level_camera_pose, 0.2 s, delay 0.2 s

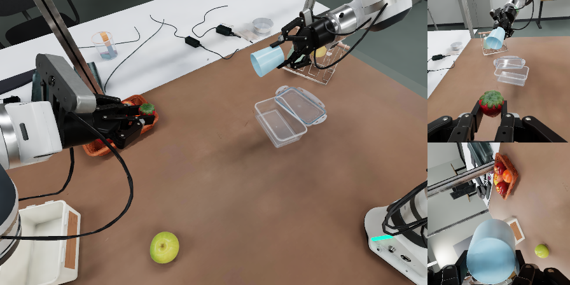R 186 438 603, -90 30 -32, 40 87 -30, 62. L -147 365 311, 64 51 58, 65 4 -76, 28. Camera 773, -1 83 55, 100 1 0
R546610401410530468540587470062 L463591328564551558565504424028

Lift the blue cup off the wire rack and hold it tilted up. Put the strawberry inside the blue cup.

R521607371408494461509594466022 L467591326565550558564506423000
